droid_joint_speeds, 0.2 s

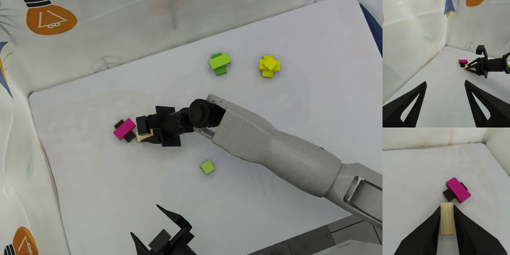R joints -19 -3 44 73 12 -26 44, 526 232 24, 14 76 -64, 98 -18 0, 27. L joints -49 13 -7 -136 17 13 -40, 310 286 171, 84 40 -37, 43 -90 0, 80. Camera 295 185 1251, 17 -6 -98, -35 -94 0

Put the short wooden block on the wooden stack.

[-0.01, -0.01, 0.02, 0.01, 0.00, -0.02, 0.00, 1.00, 0.00, 0.00, 0.00, 0.00, 0.00, 0.00, 0.00, 0.11]
